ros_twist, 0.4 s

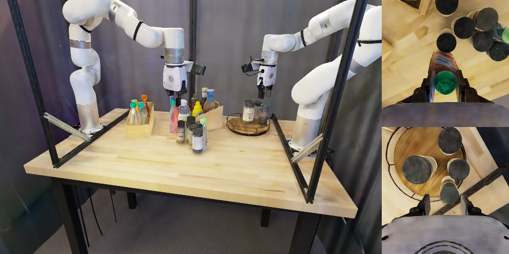R 206 -371 192, 0 0 -100, 77 -64 0, 54. L -81 49 216, 0 2 -100, -50 -87 -1, 30. Camera -1010 -186 502, 91 16 -39, 17 -98 0

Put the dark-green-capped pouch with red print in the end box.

right_twist: {linear: {x: -0.129, y: 0.182, z: 0.004}, angular: {x: -0.02, y: -0.01, z: 0.43}}
right_gripper: {position: 0.055}
left_twist: {linear: {x: 0.018, y: 0.024, z: 0.186}, angular: {x: -0.01, y: -0.01, z: -0.11}}
left_gripper: {position: 0.000}
